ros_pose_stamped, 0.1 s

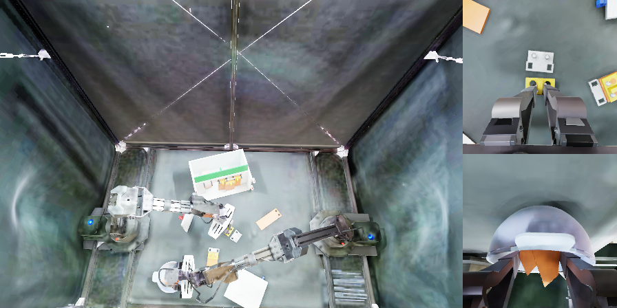R -195 217 57, 0 71 -70, -100 -2 -1, 44. L 0 5 50, -11 -22 -97, -87 49 -1, 6. Camera -238 6 1242, 46 0 -89, 2 -100 2
right_pose: {position: {x: -0.1952, y: 0.2174, z: 0.0573}, orientation: {x: -0.660, y: 0.644, z: 0.272, w: 0.276}}
right_gripper: {position: 0.0437}
left_pose: {position: {x: -0.0001, y: 0.0054, z: 0.0505}, orientation: {x: 0.498, y: -0.858, z: 0.069, w: 0.104}}
left_gripper: {position: 0.0055}

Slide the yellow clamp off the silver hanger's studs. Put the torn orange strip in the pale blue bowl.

right_pose: {position: {x: -0.1947, y: 0.2189, z: 0.0642}, orientation: {x: -0.657, y: 0.643, z: 0.278, w: 0.278}}
right_gripper: {position: 0.0251}
left_pose: {position: {x: -0.0001, y: 0.0053, z: 0.0505}, orientation: {x: 0.498, y: -0.858, z: 0.070, w: 0.104}}
left_gripper: {position: 0.0000}
